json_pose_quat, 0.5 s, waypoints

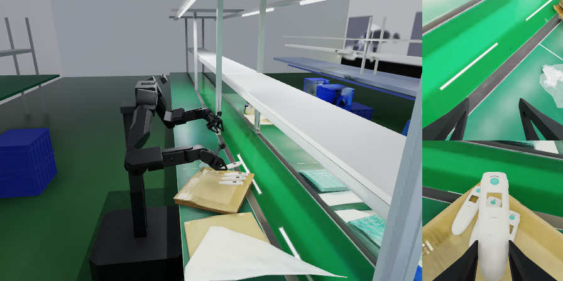R 400 -410 136, 76 16 -63, 24 -97 4, 35. L 471 163 150, 52 -53 -67, -71 -71 1, 63. Camera 139 -1820 810, 13 93 -34, 99 -13 0
{"right": {"position": [0.400, -0.410, 0.136], "rotation": [0.032, -0.896, -0.118, -0.428], "gripper": 0.035}, "left": {"position": [0.471, 0.163, 0.150], "rotation": [0.159, 0.845, -0.348, 0.373], "gripper": 0.063}}

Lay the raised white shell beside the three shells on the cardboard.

{"right": {"position": [0.389, -0.463, 0.106], "rotation": [-0.009, -0.898, -0.001, -0.439], "gripper": 0.029}, "left": {"rotation": [0.159, 0.846, -0.348, 0.372]}}
